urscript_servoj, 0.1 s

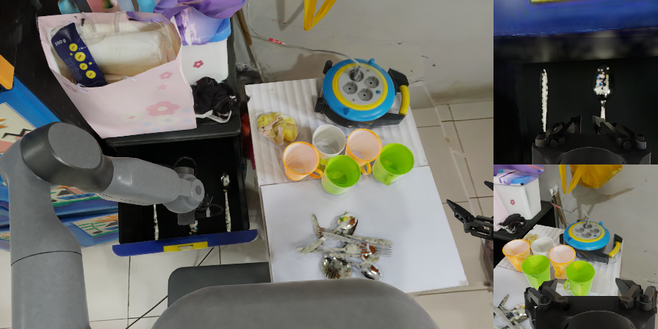R joints 41 -54 -65 123 55 -33 -50, 296 -465 246, 76 27 -59, 35 -94 2, 89. L joints 154 78 -58 -86 17 0 24, 413 108 -182, 9 -5 -99, -1 100 -5, 20. Camera 102 -17 976, 36 -2 -93, -6 -100 0
servoj([0.7206, -0.9482, -1.1259, 2.1507, 0.9597, -0.5805, -0.8771]) # right
rq_move(0) # right
servoj([2.6938, 1.3562, -1.0105, -1.5022, 0.2894, 0.0000, 0.4177]) # left
rq_move(199) # left

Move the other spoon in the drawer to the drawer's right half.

servoj([2.7022, 1.3203, -1.0352, -1.5177, 0.3325, 0.0075, 0.4645]) # left
rq_move(196) # left
